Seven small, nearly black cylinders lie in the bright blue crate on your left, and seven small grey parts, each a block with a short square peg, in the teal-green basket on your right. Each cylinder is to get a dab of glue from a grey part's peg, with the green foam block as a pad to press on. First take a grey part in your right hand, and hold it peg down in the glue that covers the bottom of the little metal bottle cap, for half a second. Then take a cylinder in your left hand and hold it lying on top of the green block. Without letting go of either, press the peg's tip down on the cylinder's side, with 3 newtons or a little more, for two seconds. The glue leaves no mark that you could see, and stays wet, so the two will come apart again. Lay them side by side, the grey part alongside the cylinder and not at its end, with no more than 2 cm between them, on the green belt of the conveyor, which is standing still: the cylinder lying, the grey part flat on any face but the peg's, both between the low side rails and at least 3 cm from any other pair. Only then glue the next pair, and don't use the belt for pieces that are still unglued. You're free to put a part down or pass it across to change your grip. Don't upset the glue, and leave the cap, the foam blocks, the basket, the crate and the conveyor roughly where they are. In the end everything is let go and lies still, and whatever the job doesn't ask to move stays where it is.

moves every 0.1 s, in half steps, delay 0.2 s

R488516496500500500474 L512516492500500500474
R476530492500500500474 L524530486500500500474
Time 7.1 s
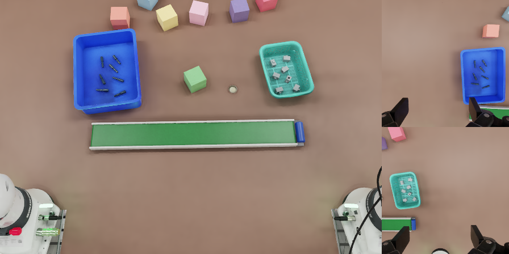C570 R639631402501600495600500503086e632589290 L369645411499600499600501506086e368590293

R446568482502500500475 L554566468500502500476
R420600472502502500490 L582592452502502500491
R396626456 L606616432
R384638440504504500500 L616626414504500498500
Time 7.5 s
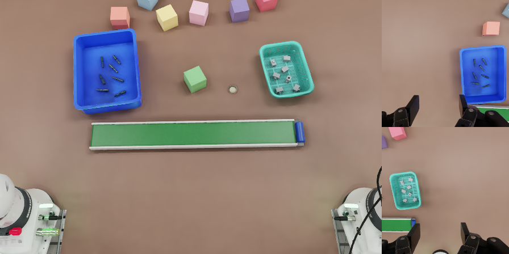C570 R634639403501600495600499504060e631588288 L374653410499600497600501504060e369590291

R382642432506504500500 L618628404
R384642428508504502500 L614628402506500498500
R386642428508506502500 L612626404506500496500
R388640430506506504500 L610626406506500496500
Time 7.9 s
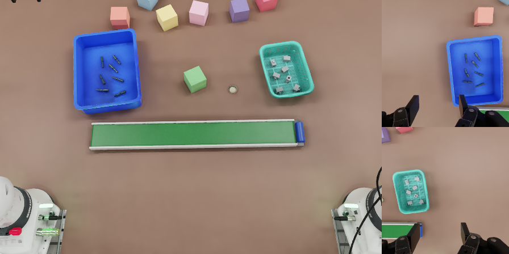C570 R616661398502600495600498505061e629588283 L392674400498600497600502502060e371589286

R390640434506506502500 L610626410504500496500
R390638438506506502500 L608624412
R390636442506506502500 L598610422
R388636446504506504500 L590598434
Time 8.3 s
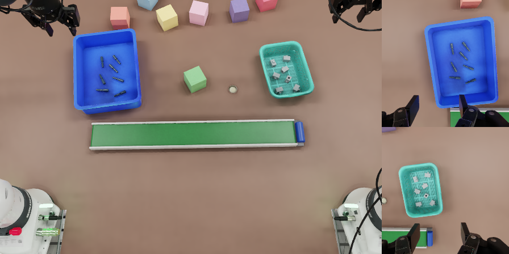C570 R601681391502600497600498504061e628587280 L407692390498600498600502500060e373588282

R392636452504506504500 L564568456504498496500
R394636458502506504500 L544544474
R412612468502506504500 L526520490
R430588478500506502500 L516506496
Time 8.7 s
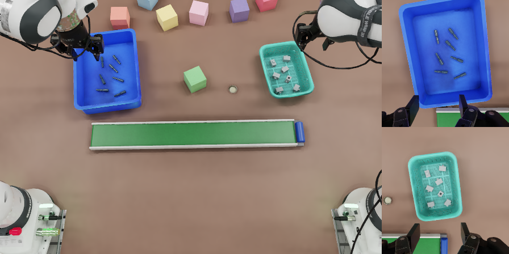C570 R585702383501600500600499504061e625588282 L419707380498600499600502499060e375588282

R460550490 L514500500
R482520500 L512500498
R494502504 L512500498
R498494506 L512500498
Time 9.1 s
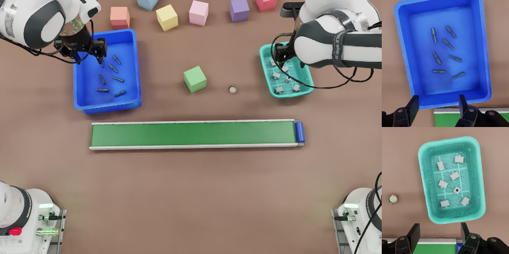C570 R574716379500600498600500502061e622589289 L420709380498600499600502499060e375589282

R498492504 L512500498
R498492504 L510500496
R498492504 L506500496
R498494502
